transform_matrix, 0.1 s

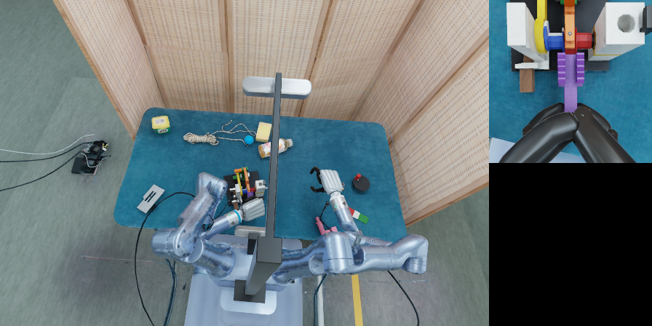R 378 -240 189, 16 79 -59, 93 9 36, 53, tips -35 94 119, -52 134 137, -52 87 95, -55 85 65, -70 83 53. L 277 13 96, 31 6 -95, 25 -97 2, 13, tips 19 102 110, 43 110 135, 38 76 82, 48 74 63, 62 70 51. Camera -155 32 1297, 47 2 -88, 8 -100 2
right matrix: -0.337 0.928 0.158 0.378 0.606 0.085 0.791 -0.240 0.721 0.363 -0.591 0.189; gripper: 0.053; thumb: -0.035 0.094 0.119; index: -0.052 0.134 0.137; middle: -0.052 0.087 0.095; ring: -0.055 0.085 0.065; little: -0.070 0.083 0.053
left matrix: 0.918 0.249 0.308 0.277 0.244 -0.968 0.056 0.013 0.312 0.023 -0.950 0.096; gripper: 0.013; thumb: 0.019 0.102 0.110; index: 0.043 0.110 0.135; middle: 0.038 0.076 0.082; ring: 0.048 0.074 0.063; little: 0.062 0.070 0.051

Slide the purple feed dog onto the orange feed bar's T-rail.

right matrix: -0.337 0.928 0.159 0.378 0.606 0.084 0.791 -0.240 0.721 0.363 -0.591 0.188; gripper: 0.058
left matrix: 0.922 0.233 0.310 0.281 0.230 -0.972 0.045 0.013 0.312 0.030 -0.950 0.087; gripper: 0.000
